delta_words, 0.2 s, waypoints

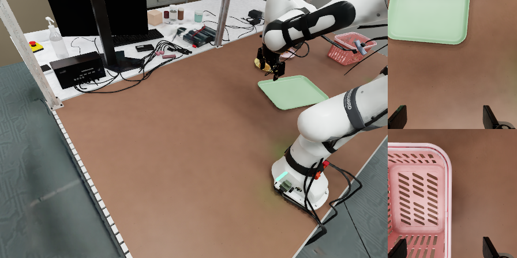R 1211 495 1612, 1 100 2, -50 -1 87, 88. L 386 514 812, 28 95 14, 43 0 -91, 89. Camera 767, 7 75 66, 100 -10 0

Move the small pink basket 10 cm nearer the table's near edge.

R down 1 near 4 tipnear 1 cw 1 tipleft 1 open 1 L right 0 tipaway 0
